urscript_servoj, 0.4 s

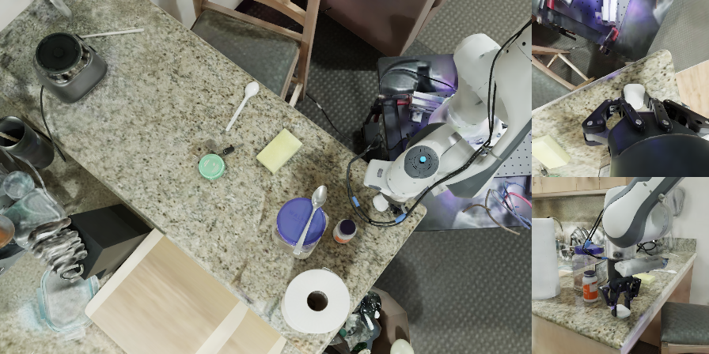R joints 30 -22 16 -158 9 136 13, 267 260 16, -1 0 -100, -39 92 0, 45. Camera 601 573 1401, -1 -27 -96, -100 4 0
servoj([0.5180, -0.3918, 0.2715, -2.7551, 0.1623, 2.3788, 0.2320])
rq_move(124)

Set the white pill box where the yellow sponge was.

rq_move(61)
